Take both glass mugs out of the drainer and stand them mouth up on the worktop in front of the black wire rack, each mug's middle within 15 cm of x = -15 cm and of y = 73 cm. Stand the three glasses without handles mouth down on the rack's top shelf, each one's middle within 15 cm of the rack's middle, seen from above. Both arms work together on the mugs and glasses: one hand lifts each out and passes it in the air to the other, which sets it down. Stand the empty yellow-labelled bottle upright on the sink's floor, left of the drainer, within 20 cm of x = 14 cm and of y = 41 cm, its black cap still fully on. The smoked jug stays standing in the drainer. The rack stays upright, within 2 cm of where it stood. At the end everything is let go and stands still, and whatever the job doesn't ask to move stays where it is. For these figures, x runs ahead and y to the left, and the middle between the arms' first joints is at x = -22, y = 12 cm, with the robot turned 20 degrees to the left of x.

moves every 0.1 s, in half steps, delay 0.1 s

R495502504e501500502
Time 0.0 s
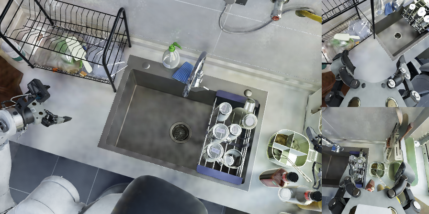C574 R631702291520558579598497478121e607717184 L423730318561558553565501424121e383732218

R483508511498496501500e500498506
R463518524495490504500e499498513
R442526537493484505500e500496520
R423536545492482506500e500494526
R408542549490478506500e498492531
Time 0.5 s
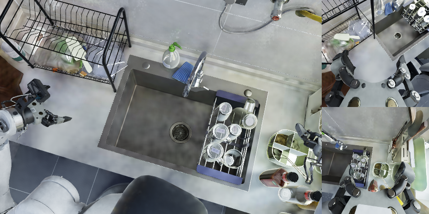C574 R620707298511562578599500487121e607716187 L423730318561558553565501424121e383732218

R392550552488474507500e498490538
R382556549483474507500e497486540
R373564543481472506500e497482545
R368568536480470504500e495478545
R369576524477472503500e494476548
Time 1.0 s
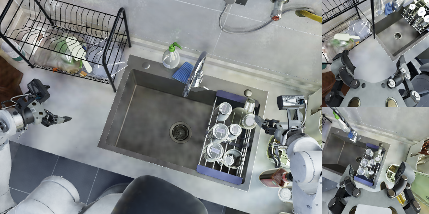C574 R593721308491571570600505508121e606713195 L423730318561558553565501424121e383732218

R373582512474474500500e492472549
R379586501471474499500e492468549
R391588489470476495500e490464548
R408590478471480493500e489462546
R424590469470482491500e489460541
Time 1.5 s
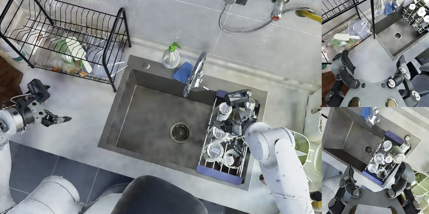C574 R561745307477587544595510529121e604705207 L423730318561558553565501424121e383732218

R444590460469484487500e488458540
R464586456470488485500e487458536
R483582453472492484500e487458531
R500576452473496483500e487460527
R515566453477498481500e488462522
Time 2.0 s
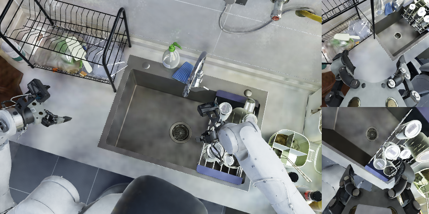C574 R553767295485597518593508535121e601695216 L423730318561558553565501424121e383732218

R523556456480500483500e489464520
R529548460482500484500e490466517
R532538467485502485500e489472515
R530528472488502488500e492476512
R523518482492502490500e493482509
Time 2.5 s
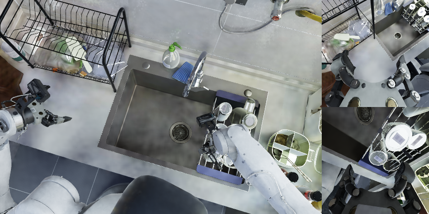C574 R558778285497600504594502533121e599689219 L423730318561558553565501424121e383732218

R515510489495502493500e496490506
R507504497e497496503
hold
hold
hold
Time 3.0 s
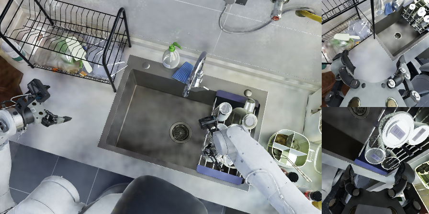C574 R561779283500600501595499532121e598687220 L423730318561558553565501424121e383732218

hold
R498514501500500500473
R496530502500500500473
R495540498500500500482
R497536497
R499530498
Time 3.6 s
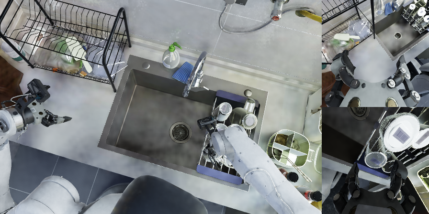C574 R561784284500600502595499532095e598689221 L423730318561558553565501424121e383732218

R502524499
R499520498
R499518498
R499518498
R502518499
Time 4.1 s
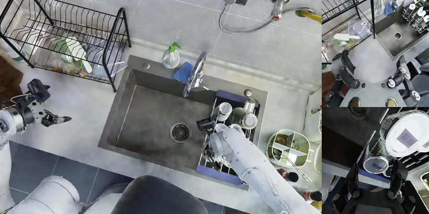C574 R561790284500600501595499532095e597691222 L423730318561558553565501424121e383732218

R500516500
R499512498
R499506498
hold
hold
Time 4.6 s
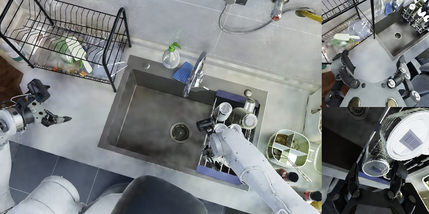C574 R561792284500600501595499532095e597693223 L423730318561558553565501424121e383732218

hold
R500502500500498500460
R500502500500498500460
R500500500500500500460
R499500498498500501460
R499500498498500501460
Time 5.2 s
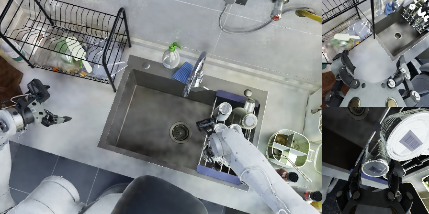C574 R561792284500600501595499533077e597693222 L423730318561558553565501424121e383732218

R499500498500500500460
R501484493
R502466488
R506426489
R505396491
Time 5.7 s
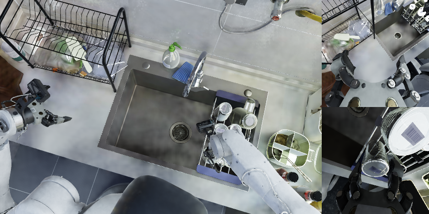C574 R561786280500600499594500533077e598689221 L423730318561558553565501424121e383732218

R503380501
R499378507504498500490
R478390516514488507490e505436476
R458402520521480513490e505444472
R450426516523476514490
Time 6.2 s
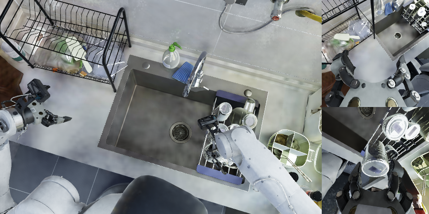C574 R557762281496600504592502538077e601678215 L423730318561558553565501424121e383732218

R444442517524476516490
R441452514523474519490
R442452516525474518490
R444452517525476518490
R442454516525474518490
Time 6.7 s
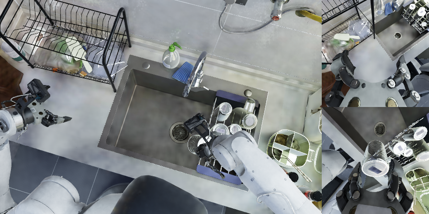C574 R541749285477595522579505561077e603675210 L423730318561558553565501424121e383732218

R442454516525474518490
R441454514522474517490
R443454513522474517490
R442454516523476519490
R441456514523476519490
